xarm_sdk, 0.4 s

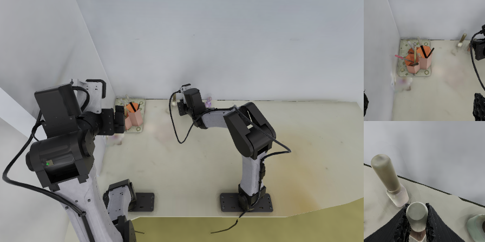R 453 17 71, 78 30 -56, 36 -93 0, 15. L 169 244 394, 78 0 -63, -1 -100 -1, 94. Camera -141 44 856, 52 -2 -85, 0 -100 3
right.set_servo_cartesian([453.3, 17.0, 71.2, 179.8, -56.1, 21.2])
right.set_gripper_position(139)
left.set_servo_cartesian([168.8, 244.3, 394.2, -178.9, -50.9, -1.3])
left.set_gripper_position(849)

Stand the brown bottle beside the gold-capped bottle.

right.set_servo_cartesian([477.4, 5.1, 73.5, 180.1, -58.2, 15.5])
right.set_gripper_position(0)
left.set_servo_cartesian([168.6, 244.0, 394.1, -179.0, -50.9, -1.3])
left.set_gripper_position(850)
